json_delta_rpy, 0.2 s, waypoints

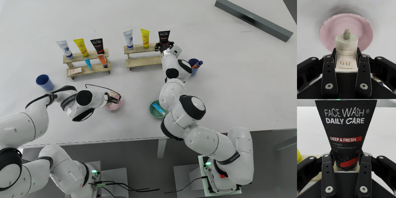R 759 -141 150, 96 3 -29, 3 -100 0, 45. L 397 211 86, 42 -16 -89, 35 94 0, 36. Camera -150 1 1143, 45 -1 -89, -7 -100 -2

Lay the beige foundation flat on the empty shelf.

{"right": {"position": {"x": 5.7, "y": 10.7, "z": 4.4}, "rotation": {"roll": 0.2, "pitch": -3.0, "yaw": 0.5}, "grip": 0.06}, "left": {"position": {"x": -0.4, "y": 0.5, "z": 2.2}, "rotation": {"roll": 0.0, "pitch": -0.1, "yaw": -0.3}, "grip": 0.00}}
